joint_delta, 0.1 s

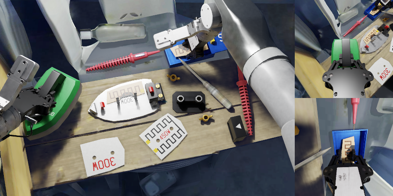R joints 74 6 -115 -14 33 -2 58, 612 -166 32, 16 19 -97, 98 5 17, 30. L joints -67 70 81 -101 -71 34 -13, 502 230 191, 54 -46 -71, -65 -76 0, 22. Camera 124 68 1119, 32 -7 -95, -22 -97 0

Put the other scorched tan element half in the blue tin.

R500500498500501500500496 L500500500500500500500478
